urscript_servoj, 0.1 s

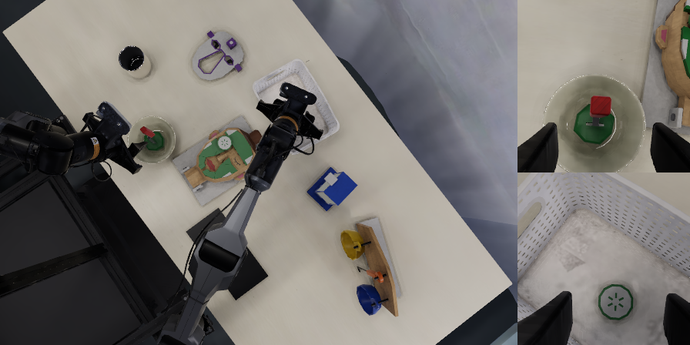R joints 28 141 -131 2 54 -1, 542 -25 126, 45 23 -86, 45 -89 0, 53. L joints -53 67 -47 25 60 -74, 197 141 200, 50 2 -87, 12 -99 4, 53. Camera 348 -131 1175, 3 3 -100, 80 -60 0
servoj([0.4881, 2.4654, -2.2820, 0.0295, 0.9422, -0.0166]) # right
rq_move(121) # right
servoj([-0.9194, 1.1709, -0.8234, 0.4422, 1.0497, -1.2928]) # left
rq_move(120) # left

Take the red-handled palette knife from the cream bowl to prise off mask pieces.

rq_move(119) # right
servoj([-0.8825, 1.2282, -0.7942, 0.4584, 0.9848, -1.2677]) # left
rq_move(153) # left
